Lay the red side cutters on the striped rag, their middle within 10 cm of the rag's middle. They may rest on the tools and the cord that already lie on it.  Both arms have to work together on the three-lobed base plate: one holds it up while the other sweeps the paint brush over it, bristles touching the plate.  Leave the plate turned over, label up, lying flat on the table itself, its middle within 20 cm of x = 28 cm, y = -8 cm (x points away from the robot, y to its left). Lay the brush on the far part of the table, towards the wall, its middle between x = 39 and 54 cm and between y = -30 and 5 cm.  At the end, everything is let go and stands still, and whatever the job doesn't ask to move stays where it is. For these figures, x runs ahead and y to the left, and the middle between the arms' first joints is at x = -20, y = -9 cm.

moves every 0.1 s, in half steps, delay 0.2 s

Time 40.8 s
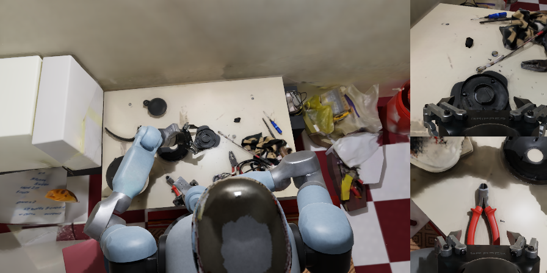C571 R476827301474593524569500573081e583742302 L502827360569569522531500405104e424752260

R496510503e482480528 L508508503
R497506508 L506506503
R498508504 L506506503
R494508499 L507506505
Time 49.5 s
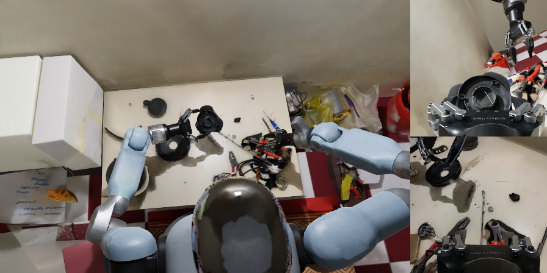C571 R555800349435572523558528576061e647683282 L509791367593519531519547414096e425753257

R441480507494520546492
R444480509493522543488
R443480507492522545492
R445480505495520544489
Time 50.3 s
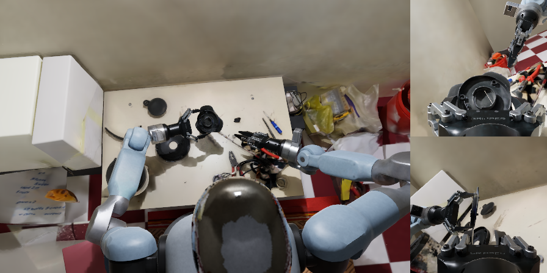C571 R530788353414521546546571554035e642702285 L509791367593519531519547414096e425753257

R480494502498506514500
R492496501499504508500
hold
hold
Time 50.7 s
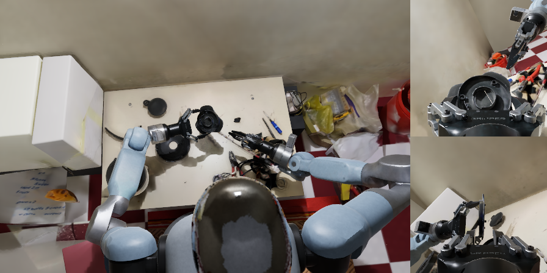C571 R526787354414514549541575551031e640707286 L509791367593519531519547414096e425753257

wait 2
R485504510498500502495
R467506520496500502495
R459506523498500502493
R463504524500500500495
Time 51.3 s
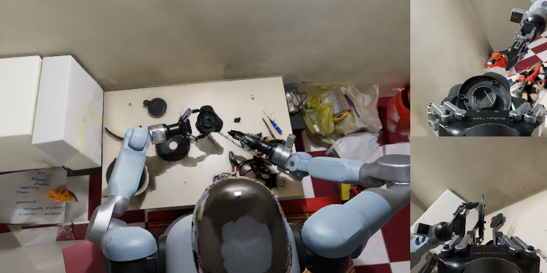C571 R523788356414514550541577549028e638709287 L509791367593519531519547414096e425753257

R471504521500500500492
R478500517500500500494
R488502513500500498492
R493500507502500500494e496508498
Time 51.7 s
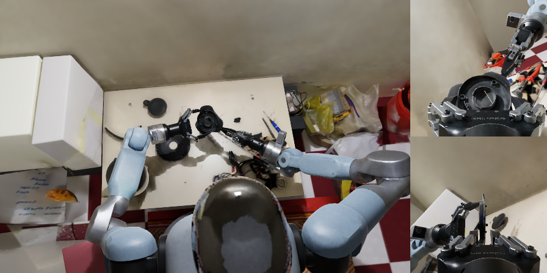C571 R517789359414514550541577549019e634712290 L509791367593519531519547414096e425753257

R496500503502500500483e499508494
R498502498500500500486
R498502498498500500493
hold
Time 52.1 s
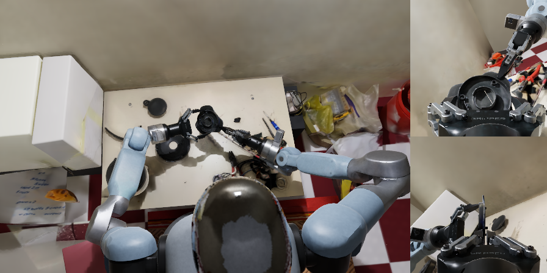C571 R516789360414513550541577550003e634713290 L509791367593519531519547414096e425753257

hold
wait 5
L500500500500500500514
L500500500500500500508
L500500500500500500507
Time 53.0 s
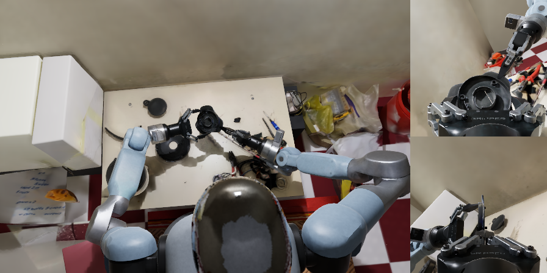C571 R516789360415514550541577549003e634713290 L509791367593520531519547414096e425753257

hold
R502500504
R502500502
hold
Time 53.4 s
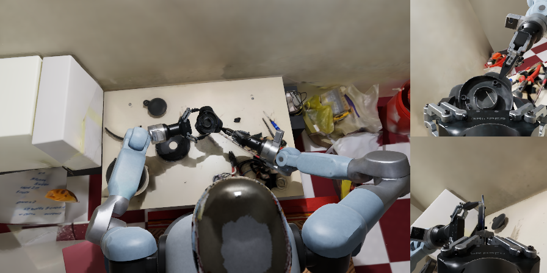C571 R516789360414514550541577549003e634713290 L508790367593519531519547414103e423752256

L481488490
L462474477
L452474464501506506500
L457476453503512510500
L478484449508526517500
L497496443511536524500
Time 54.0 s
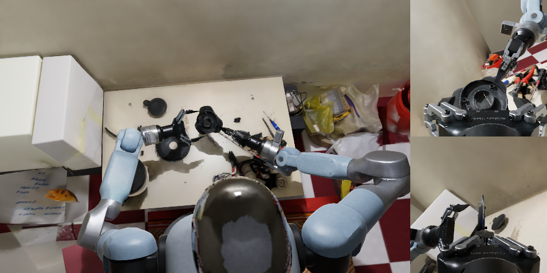C571 R516789360414514550541577549003e634713290 L501785359594523525510550414103e417749255

L506496448515540524500e484480536
L504498448515542526500e483476540
L504500448515542526500
L506498448515542526500
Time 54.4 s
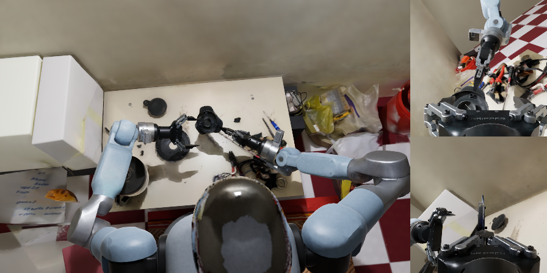C571 R516789360414514550541577549003e634713290 L501785348593537503481556419103e413745259

L507498446515542526500
L507498446515542526500e468450550
L505498446515542526500e465444552
L501500444515544528500
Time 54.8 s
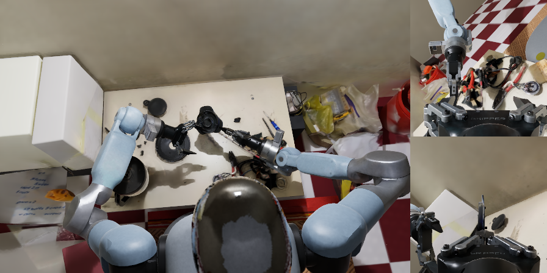C571 R516789360414514550541577549003e634713290 L503785337582554481448557436103e410740267

L505500444515544526500
L508498447515544526500
L509502445515542526500e489444557
L505508444515542526500
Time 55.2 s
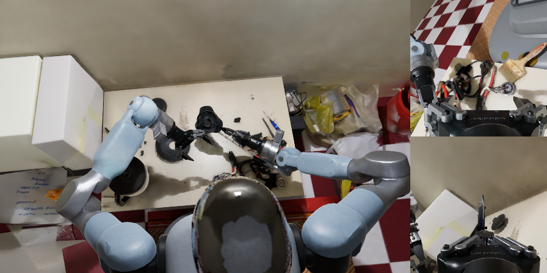C571 R516789360414514550541577549003e634713290 L503785326562570465422550462103e408731277

L501522440513540526500
L508530436513540524500
L508542432513538524485
L508552431511538522485e527482542
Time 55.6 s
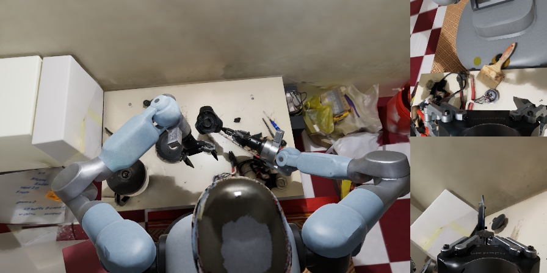C571 R516789360414514550541577549003e634713290 L504790313534585459406535496101e409723289

L511564425509536521475e534496536
L509572427509534521483
L512578421510534519475
L512584417508532519483
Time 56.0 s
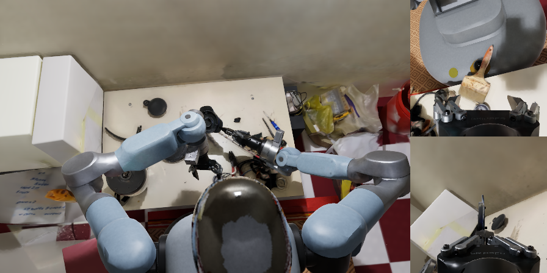C571 R516789360414514550541577549003e634713290 L506801301513591461404521519077e416723295

L512580417506530519478e561518528
L509574427506528519485e563512530
L502558450506522515484
L503548458505518511490
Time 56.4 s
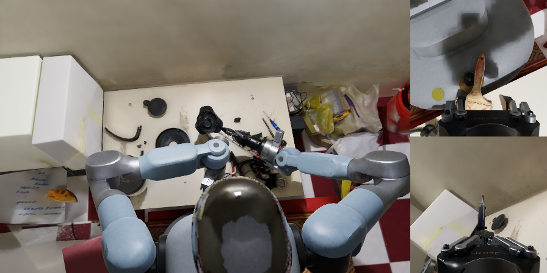C571 R516789360414514550541577549003e634713290 L509817286492594466409507541051e427728299

L500536468503512508491e538494523
L501526472501508506495e534480532
L494512497503504504500
L496504502
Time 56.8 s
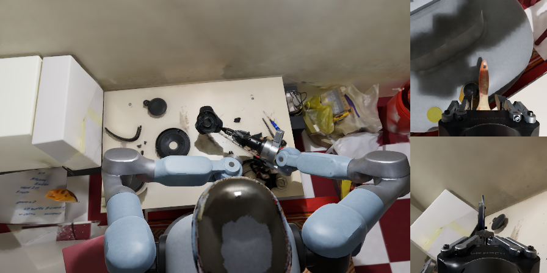C571 R516789360414514550541577549003e634713290 L510825279484594470413501550039e435729302

L498502502
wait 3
L495514493
L492526485
L490530481e510488513
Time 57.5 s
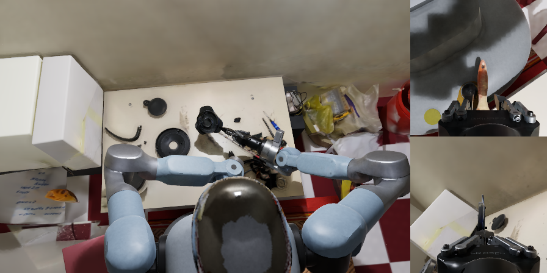C571 R516789360414514550541577549003e634713290 L510826280484594471414500550039e437727304

L492528483e517476524
L492524501
L496524502
L498514500500500502461e515490512
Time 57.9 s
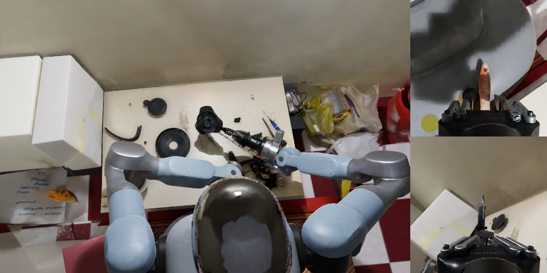C571 R516789360414514550541577549003e634713290 L508831277484594471413500550039e438726306

L498504496500500502461e510488513
L498500504502500500473
L500500502500500500481
L500500500500500500481
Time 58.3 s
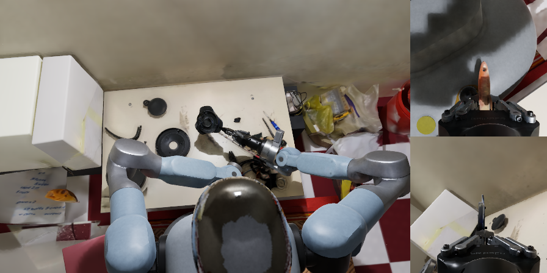C571 R516789360414514550541577549003e634713290 L508833277483594471413500550020e440725307

L498500500500500500481
L500474500
L500450500
L503438512e498446532
L500440518e502436536
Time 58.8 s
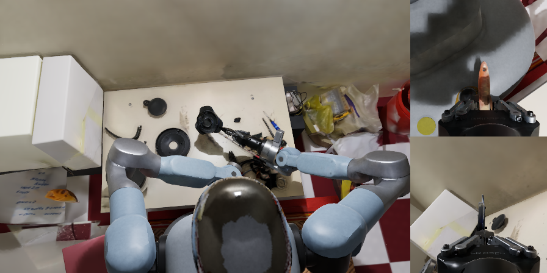C571 R516789360414514550541577549003e634713290 L508827277483594470413500549020e439720310

L495452526
L498462516
L499480508e504472515
L502492504e507480511
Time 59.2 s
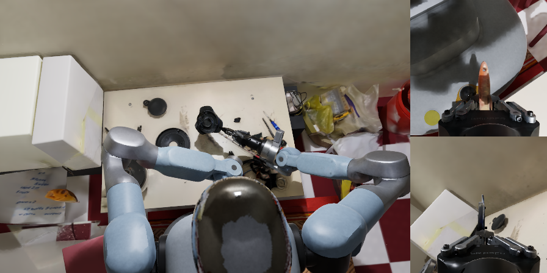C571 R516789360414514550541577549003e634713290 L508818280483594471413500550020e439713314

hold
hold
hold
hold
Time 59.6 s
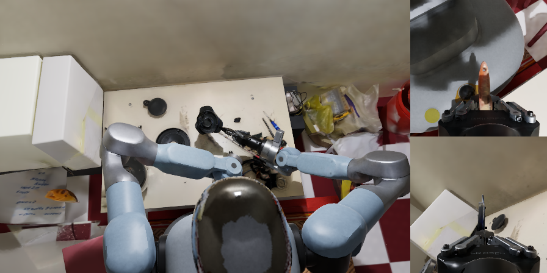C571 R516789360414514550541577549003e634713290 L507818280483594471413500550020e437710314

R500500500496500503498 L501490508496490498490
R500500500489502507498 L500480518493480493490
R500502500481502510498 L493468541491466489490
R498498498476502513498 L490460547490458487490e420454482
R500498500478504513498 L489454555488454484490e417454474
R498498498478504513498 L489452557488454484490
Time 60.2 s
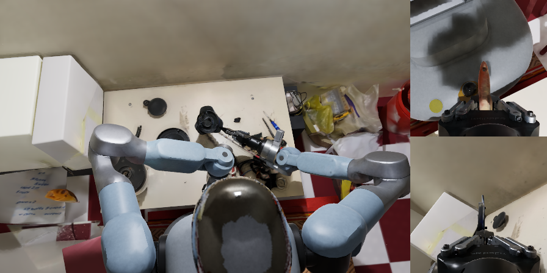C571 R516789361414514550536586537003e634714290 L507810286501592460404512525020e425705311

R498500498478502513498 L489454557488452484490
R498498500480502512498 L491454555488452484490
R500500500485502510498 L489456555488454484490
R498498498487502508498e503508488 L491456557488454484490
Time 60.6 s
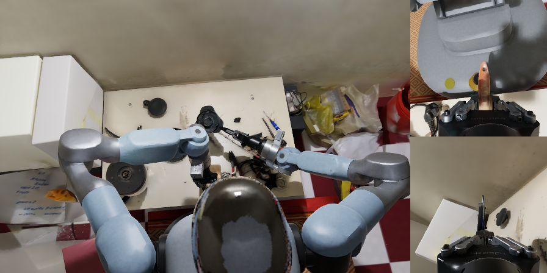C571 R516789361414514550529592525003e634714289 L506802295523586455403522494020e411700304

R500500498489502507498e503508488 L491456557488452484490e442500443
R500498500489502507498 L491456559488452484490e447504439
R498500500494500503498 L491462555486452484490
R498498500 L491464555486452484490
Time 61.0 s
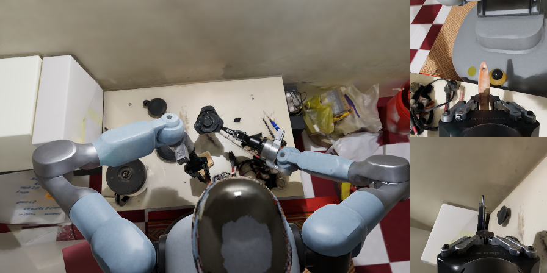C571 R516789360414514550525595517003e634715287 L505791307550577460416531455020e398698292

L491464557486452484490
L491466557486452486490
L493466560486452486490
L493468560486452484490e474510448
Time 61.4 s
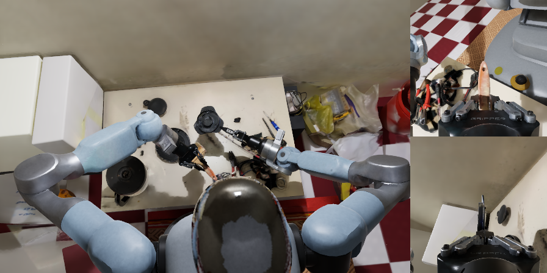C571 R516789360414514549525595517003e635715287 L505784317568567471437533429020e392697283

L493470560488452484490e476514449
L495470558486452484490
L497468556486454484490
L497472558486454484490
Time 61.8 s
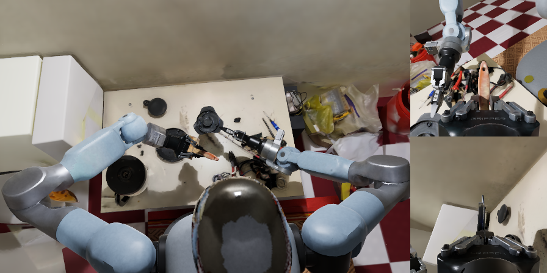C571 R516789360414514549525595516003e635715287 L504775332583555495475530408020e386698274

L495472558486454484490
L495472556486454484490
L497472556486454484490
L499472556486456484490e495518471
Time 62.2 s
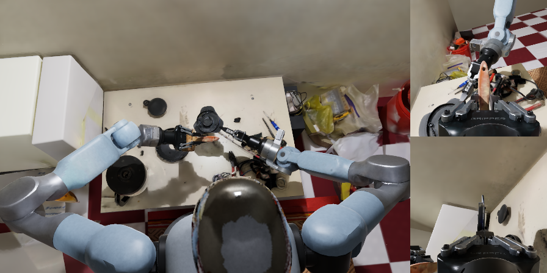C571 R516789360414514549525596516003e635715287 L504770343587546516507522403020e384699268

L499470556486456484490e497520473
L499470556486454484490
L499470554486454484490
L500470552486456484490
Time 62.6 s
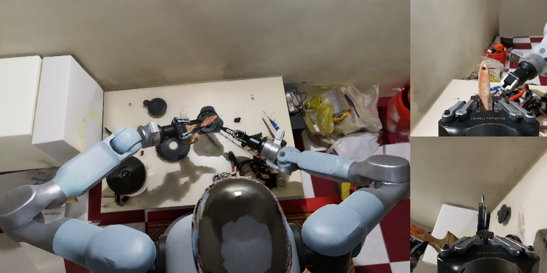C571 R516789360414514549525596516003e635715287 L503764357582540541541509409020e384701264

L513488546489468489490
L527504542493478491490
L530520534497488496490
L529532528e527544523
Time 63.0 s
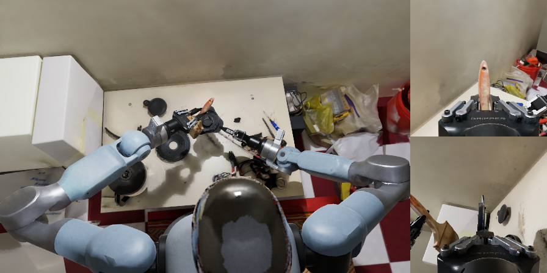C571 R516789360414514549525596516003e635715287 L505760367573536558563497423020e386706265

L520530521e522536517
L514524516
L505512511
L502504504
